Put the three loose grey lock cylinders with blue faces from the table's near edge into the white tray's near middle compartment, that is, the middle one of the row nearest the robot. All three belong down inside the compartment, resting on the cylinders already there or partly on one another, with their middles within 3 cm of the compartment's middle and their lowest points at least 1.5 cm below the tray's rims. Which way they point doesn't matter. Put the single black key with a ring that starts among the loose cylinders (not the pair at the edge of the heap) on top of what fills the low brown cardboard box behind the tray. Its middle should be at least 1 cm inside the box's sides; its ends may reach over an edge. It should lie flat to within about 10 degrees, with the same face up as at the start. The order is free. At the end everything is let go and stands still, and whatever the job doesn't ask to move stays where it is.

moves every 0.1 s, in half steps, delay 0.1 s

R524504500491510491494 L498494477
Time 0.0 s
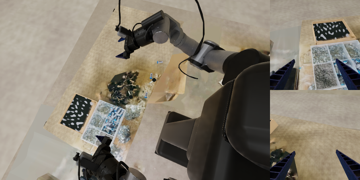C572 R471657364418557507508500600104e584637340 L444659232430559540549499587104e538654182

R549508497483520484494 L494486454
R574510498478530477485 L489480430e486482423
R590514495473538471488 L491478425e488476413
R596512497473544471483 L490478418
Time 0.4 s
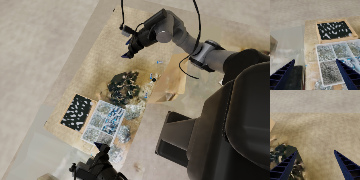C572 R483660363429570511527512596091e585637340 L443657223430559541549498587104e537652175

R594510498476546474488 L490478423
R596514497481548474482 L490480432
R595514495483550473488e520480524 L490486443
R596514492485550474486e528470531 L496494469
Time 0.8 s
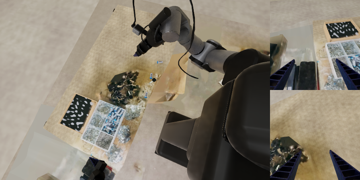C572 R503663362451585519561519577069e587635341 L441652209430559541549498587104e537649164

R599516495490550474492 L498500487
R598522491492552475495
R599526495497552475500e548418555
R592542494501552475500e533436537
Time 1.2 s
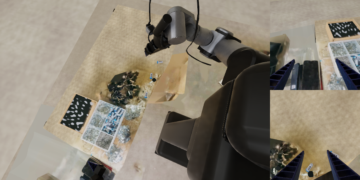C572 R523666361476593526589511544059e595625350 L441651207430559540549499587104e537648163

R583552494504552476500
R561552493503538483500
R539544497504524489500
R521528497501512493500e503488505
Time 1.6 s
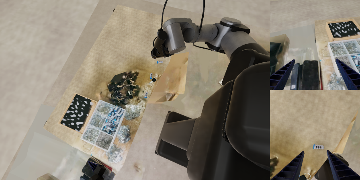C572 R537675360498595533599498513058e598618354 L441652207430559540549499587104e537648163

R510510498e502484508
hold
hold
hold
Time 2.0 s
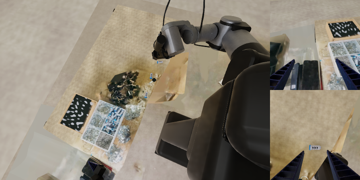C572 R539678360501594533599495510058e599617355 L441652207430559540549499587104e537648163

R499520498500504500500
R499538498500508500500
R503542496500508500500e500492504
R505538497e501480511
R504526500
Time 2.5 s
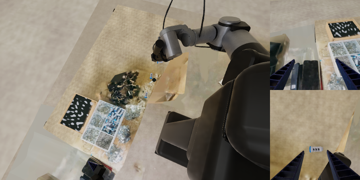C572 R539685359502594533600496505058e599617355 L441652207430559540549499587104e537648163

R502516499
R498508501500500500464e494478512
R500506500500500500464e494470516
R499502503500500500477
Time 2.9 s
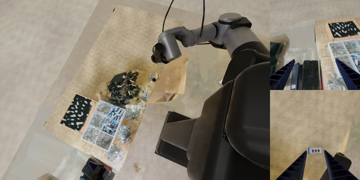C572 R539687359502594533600496505040e598614356 L441652207430559540549499587104e537648163

R500502500500500500489
R500502500500500500489
R501502497500500500489
R501474497
R502448499
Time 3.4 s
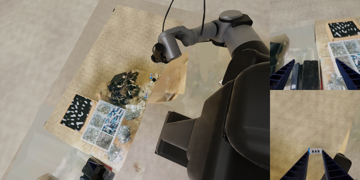C572 R540687359503594533600495505034e598611357 L441652207430559540549499587104e537648163

R485414492496480495490
R476398478489460492490e471418527
R447422450486446493490e443440520
R433458423485438492490
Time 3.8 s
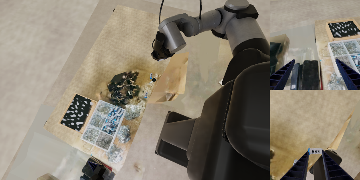C572 R537671354502596527596491525034e593603360 L441652207430559540549499587104e537648163

R429486401482434491490
R424492401483434492490
R426498400484434494490e402502480
R424498401485434496490e405488476
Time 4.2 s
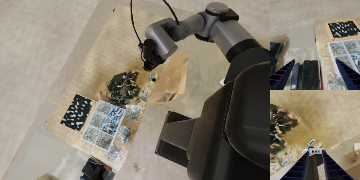C572 R522668334498599514573492568034e575605358 L441652207430559540549499587104e537648163

R426498404486432498490
R426498400487434500490
R426498400486436504490
R426496400487434506490e424482456
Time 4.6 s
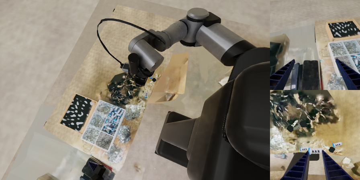C572 R507668314495600501531500595034e557605351 L441652207430559540549499587104e537648163

R427498402488434508490e428474456
R426498404489434510490
R427498402487436510490
R427498402488436512490
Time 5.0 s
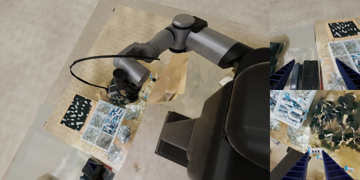C572 R492668292491599488481510598034e542604341 L441652207430559540549499587104e537648163

R427498402490436516490
R427498402491436518490
R427498402490438520490
R427500402491440522490
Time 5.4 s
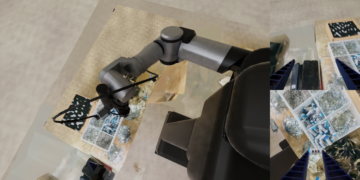C572 R477668271489596475435512575034e532604326 L441652207430559540549499587104e537648163

R430512409491442524490
R434524416493446523490
R453532443496464515490
R469532462498482510490
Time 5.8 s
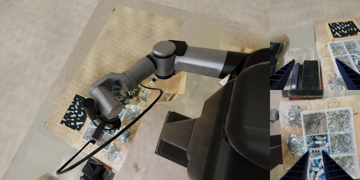C572 R464671252486592463409503542034e526604312 L441652207430559540549499587104e537648163

R484520485500494504490
R497506495
R499500503
hold
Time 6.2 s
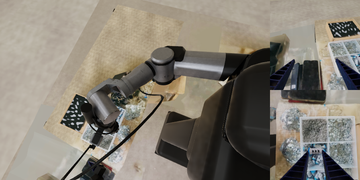C572 R461675249485591462407500537034e525606307 L441652207430559540549499587104e537648163

hold
R501518502
R501534502
R505542502
R504536503
R503526501
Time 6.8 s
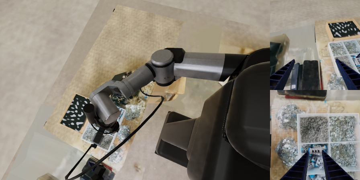C572 R461680249485591462407500537034e526608307 L441652207430559540549499587104e537648163

R503518501
R502510499500498500514
R502508499500500500509e497490504
R502504499499500498505e497490504
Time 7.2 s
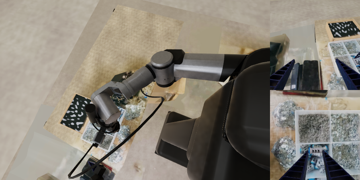C572 R461683249485591462407500536040e526609306 L441652207430559540549499587104e537648163

R500500504
hold
hold
hold
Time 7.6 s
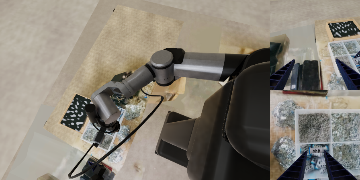C572 R461683250486592462407500536043e525608307 L441652207430559540549499587104e537648163

hold
R500474500
R500448500
R516422519503520496500
R537416540507540492500
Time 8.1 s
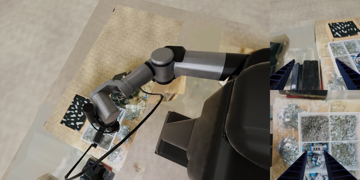C572 R462677250486592463408502540043e526605310 L441652207430559540549499587104e537648163

R564446565509550491513
R583476578508556489513
R597500589508560489510
R597502587509560491500
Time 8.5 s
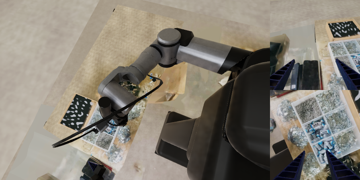C572 R478667267480595477438505578056e532601328 L441652207430559540549499587104e537648163

R599504588508560494500
R596502590507562497500
R596502590504562500500
R595504588504562503500
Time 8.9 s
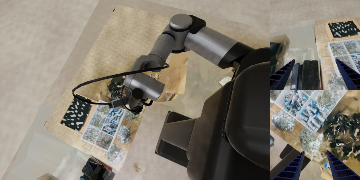C572 R497668286475597493481502598057e545602343 L441652207430559540549499587104e537648163

R589524580504558503500
R578542571503556505500
R558550548502540504500
R542548529501524502500
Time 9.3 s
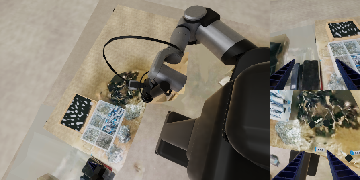C572 R510673300471596505518501598057e558604352 L441652207430559540549499587104e537648163

R519528513500510500500
R511512504
hold
hold
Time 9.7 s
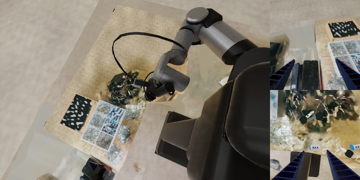C572 R514678302471595507525501597057e562607354 L441652207430559540549499587104e537648163

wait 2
R503520501
R504540498
R506546499
R506540499
R504528500
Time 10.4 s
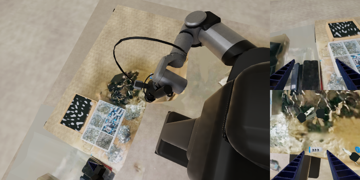C572 R514684302471595507525500597057e563610353 L441652207430559540549499587104e537648163

R504520500
R500510500500500500465
R502506499500500500465
R500502500500498500478
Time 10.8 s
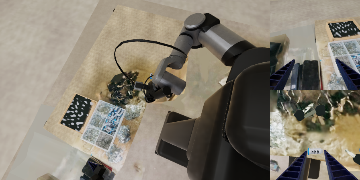C572 R515688302471596507525500597039e564611352 L441652207430559540549499587104e537648163

R502502499500500500489
R503502501500500500489
R503502501500500500489
hold
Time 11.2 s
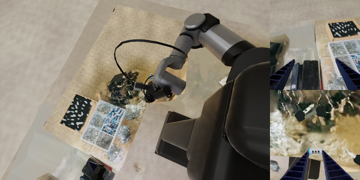C572 R514688302471595507525501597034e564611353 L441652207430559540549499587104e537648163

hold
R503476501
R503450501
R478412491500480500490
R466392480501460497490
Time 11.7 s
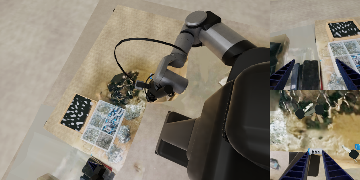C572 R517682302474596506522500598034e562609353 L441652207430559540549499587104e537648163

R429414454500446500490
R407450429499438498490
R398476416497438499490
R396488416496438500490
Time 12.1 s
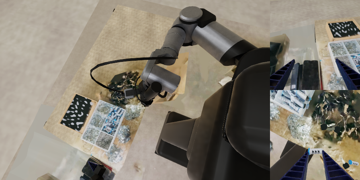C572 R504669291477597495480500598035e549602347 L441652207430559540549499587104e537648163

R401496416496436500490
R399494417495438504490
R399494417494438507490
R398494416494438507490
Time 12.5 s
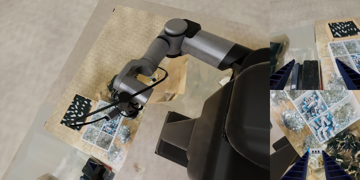C572 R482669270483596480431503572035e534601330 L441652207430559540549499587104e537648163

R406508423493444508490
R413520428492448511490
R438528452494464507490
R458528467497478504490
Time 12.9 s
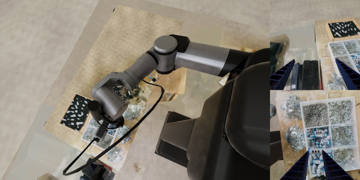C572 R467672257487594470410501543035e526602315 L441652207430559540549499587104e537648163

R476516487499490503490
R491500495
R495494498
R496494497
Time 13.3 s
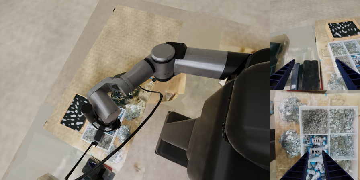C572 R463675254488594468407501536035e524603309 L441652207430559540549499587104e537648163

R496494497
R496494497
R496494497
R497496499
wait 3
R500516500
R500534500
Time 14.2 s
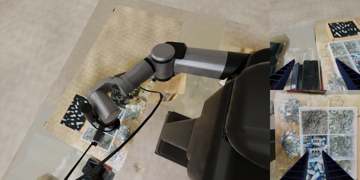C572 R463675254488594468407500536035e524603309 L441652207430559540549499587104e537648163

R504544500
R505540502
R504528503
R504520505
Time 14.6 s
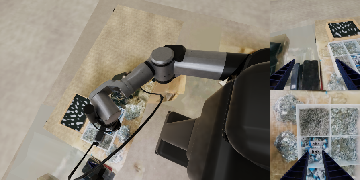C572 R462681253487594468407500536035e525605308 L441652207430559540549499587104e537648163

R504514503502500499514
R503512501502500499509
R503508501499500498505
R504506503e499494503
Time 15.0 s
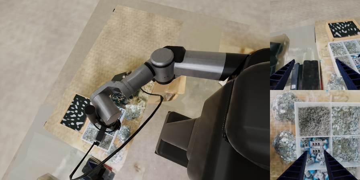C572 R462683253487594468407500536043e525606307 L441652207430559540549499587104e537648163

R504506503e499494503
R501504506
hold
hold
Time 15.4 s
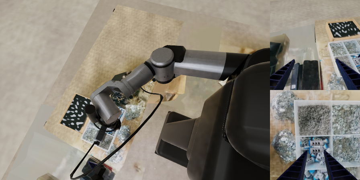C572 R463683254488594468407500536043e525605308 L441652207430559540549499587104e537648163

hold
hold
hold
hold
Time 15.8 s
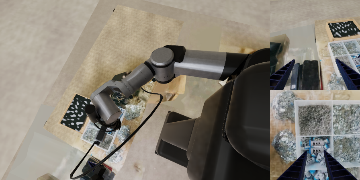C572 R463683254488594468407501536043e525605308 L441652207430559540549499587104e537648163

hold
R500472500
R500444500
R518422525502514499500
R539416550505530496500
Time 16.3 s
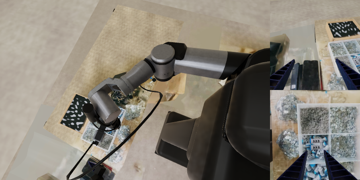C572 R464676255488594469408501539043e525602312 L441652207430559540549499587104e537648163

R564448585505538496500
R583480600505542496500
R595504617506546493500
R594502610505546496500
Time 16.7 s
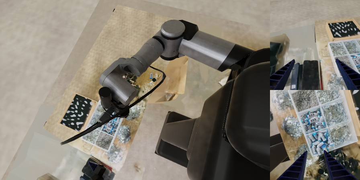C572 R477668275483596477425503566043e534597332 L441652207430559540549499587104e537648163

R593500613504546498500
R595500612502546499500e605506587
R593502613502546499500e616502578
R593502613500548500500
